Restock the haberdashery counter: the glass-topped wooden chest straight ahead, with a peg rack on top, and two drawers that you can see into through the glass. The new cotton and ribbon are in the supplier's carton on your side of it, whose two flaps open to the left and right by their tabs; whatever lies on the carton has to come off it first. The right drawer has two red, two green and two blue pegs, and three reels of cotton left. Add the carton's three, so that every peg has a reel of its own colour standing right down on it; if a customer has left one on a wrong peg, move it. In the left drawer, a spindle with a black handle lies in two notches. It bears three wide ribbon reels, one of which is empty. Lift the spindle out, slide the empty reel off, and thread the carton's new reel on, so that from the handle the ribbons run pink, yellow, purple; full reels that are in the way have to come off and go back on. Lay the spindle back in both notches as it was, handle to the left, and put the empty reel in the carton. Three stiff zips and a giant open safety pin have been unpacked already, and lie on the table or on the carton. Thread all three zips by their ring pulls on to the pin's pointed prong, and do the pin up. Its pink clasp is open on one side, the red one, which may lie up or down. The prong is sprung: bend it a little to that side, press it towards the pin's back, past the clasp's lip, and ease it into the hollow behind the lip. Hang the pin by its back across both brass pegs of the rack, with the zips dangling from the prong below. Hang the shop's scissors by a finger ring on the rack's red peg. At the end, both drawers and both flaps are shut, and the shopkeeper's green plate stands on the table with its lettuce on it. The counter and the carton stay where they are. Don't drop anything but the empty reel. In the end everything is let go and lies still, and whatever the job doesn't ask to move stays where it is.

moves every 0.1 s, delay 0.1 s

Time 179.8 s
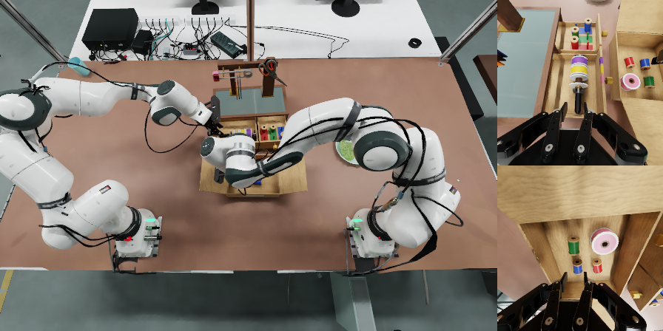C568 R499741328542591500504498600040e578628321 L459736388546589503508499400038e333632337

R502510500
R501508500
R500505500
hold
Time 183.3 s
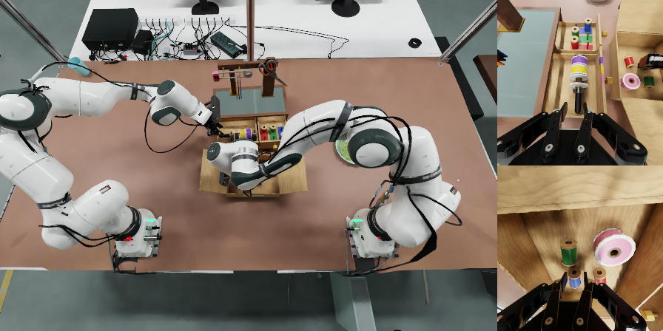C568 R503753328543590499503500600040e577632324 L459736388546589503508499400038e333632337

R500503499500501500460
R499500500500500500460
R499499501500500500461
R499499501500500500473
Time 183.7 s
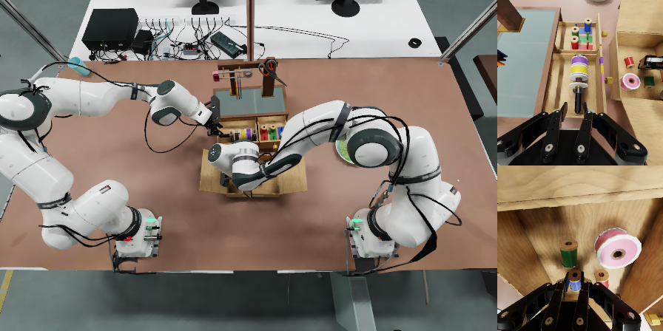C568 R503755328543590499504500600028e577632324 L459736388546589503508499400038e333632337

R499499501500500500473
R499499501500500500473
R499483501
R499467501
R501454503500499505490
R504445504500499508490
R511444507500498515490
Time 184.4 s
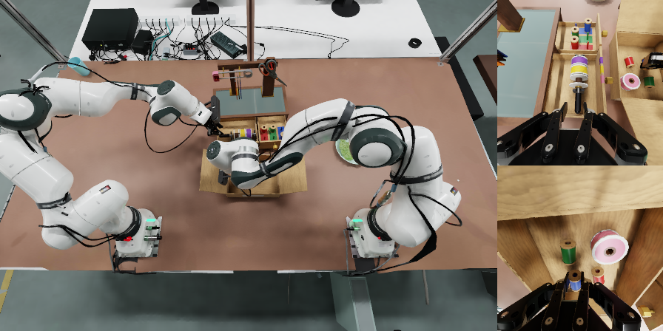C568 R501747330539592500504498600028e581627324 L459736388546589503508499400038e333632337

R517449510499497520490
R525456514499497523490
R531461518500497524490
R534467521501497524490
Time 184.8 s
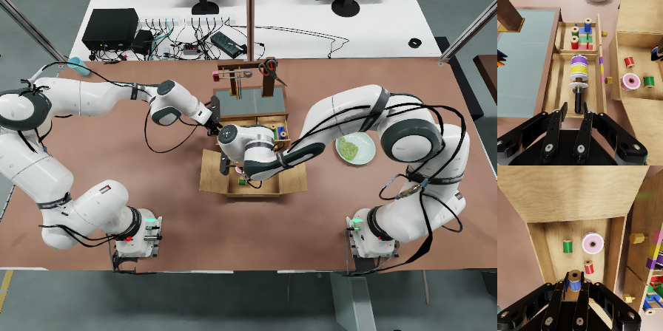C568 R499735334518598499503500600028e593616322 L459736388546589503508499400038e333632337

R534471522502497524490
R534476524502497523490
R533479526503497522490
R531483528504498521490e526472446
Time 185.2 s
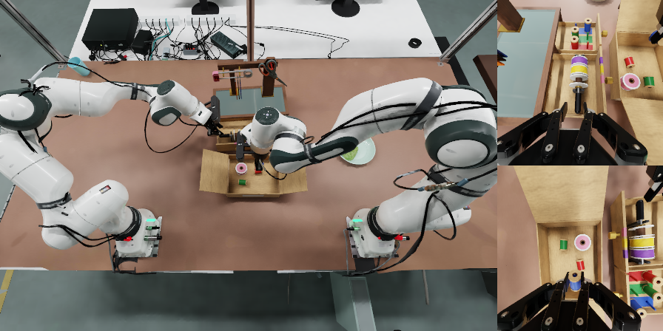C568 R504727342490599497500503600028e609603314 L459736388546589503508499400038e333632337

R529486528504498520490e517478450
R526489527505499517490
R524491526505499515490
R521493525504499514490
